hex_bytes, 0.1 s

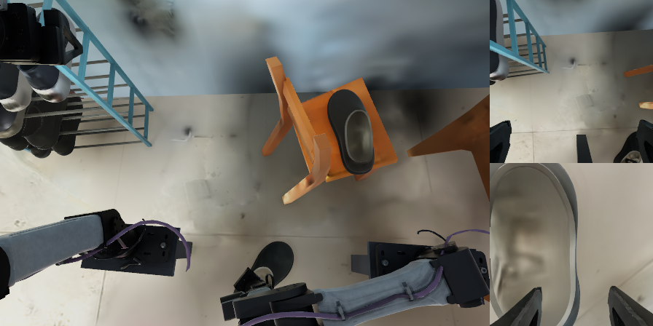R -61 974 -92, -20 97 14, -74 -24 63, 47. L -331 338 297, 2 89 46, 100 1 -6, 90. Camera 1079, -8 95 30, 100 8 0

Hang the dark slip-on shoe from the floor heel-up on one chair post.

7FB7F58488088007F97BD800800800800800800000
